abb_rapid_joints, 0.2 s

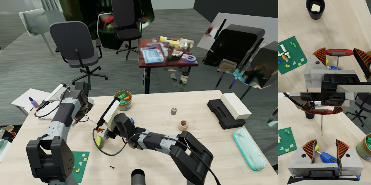R joints 48 104 64 16 -6 -13, 354 174 166, 53 75 -39, 84 -51 16, 60. L joints -1 104 97 -65 -17 -58, 412 298 177, 31 30 -90, 85 -52 12, 84. Camera -69 -7 831, 70 -3 -71, -6 -100 -1
T_ROB_R: MoveAbsJ [47.9,104.0,64.4,16.5,-5.7,-12.7], vmax, fine, tool0;
T_ROB_R: g_MoveTo 60.2;
T_ROB_L: MoveAbsJ [-0.5,103.9,97.4,-65.2,-17.2,-57.8], vmax, fine, tool0;
T_ROB_L: g_MoveTo 84.0;

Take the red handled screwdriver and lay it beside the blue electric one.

T_ROB_R: MoveAbsJ [48.3,103.8,64.1,16.9,-6.0,-12.4], vmax, fine, tool0;
T_ROB_R: g_MoveTo 59.6;
T_ROB_L: MoveAbsJ [-1.1,103.4,99.4,-66.1,-19.8,-59.1], vmax, fine, tool0;
T_ROB_L: g_MoveTo 43.3;
